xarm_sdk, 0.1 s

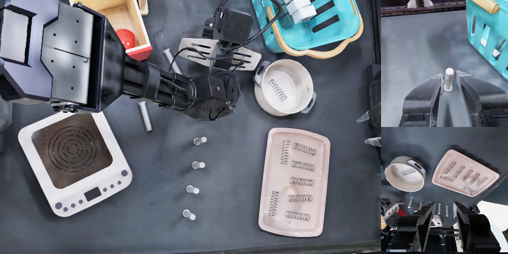R -71 -239 175, -14 45 -88, -96 -29 0, 32. L 163 -17 51, 89 -17 -43, -17 -98 4, 15. Camera -120 202 715, 10 -22 -97, -3 -97 22
right.set_servo_cartesian([-71.3, -239.1, 175.4, 179.8, 27.9, -73.1])
right.set_gripper_position(452)
left.set_servo_cartesian([162.9, -17.1, 50.9, 174.8, -64.7, -5.3])
left.set_gripper_position(212)

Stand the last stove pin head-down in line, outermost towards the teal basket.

right.set_servo_cartesian([-71.2, -239.1, 175.3, 179.8, 27.9, -73.1])
left.set_servo_cartesian([159.8, -14.2, 40.5, 178.1, -64.5, -8.9])
left.set_gripper_position(481)
